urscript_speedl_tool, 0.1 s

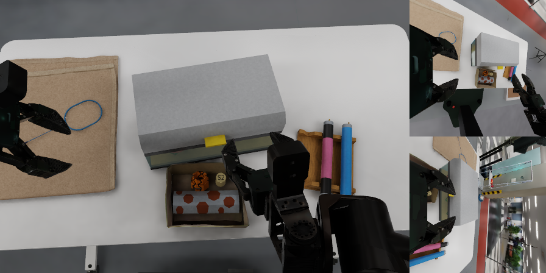R 84 609 273, -15 46 87, 99 0 17, 70. L -256 599 245, 49 87 7, 19 -2 -98, 63. Camera 824, -1 91 41, 100 1 0

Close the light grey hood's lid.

speedl(in_tool([0.010, 0.025, -0.009, 0.00, 0.00, 0.00]), a=5) # right
rq_move(66) # right
speedl(in_tool([0.000, 0.000, 0.000, 0.00, 0.00, 0.00]), a=5) # left
rq_move(82) # left
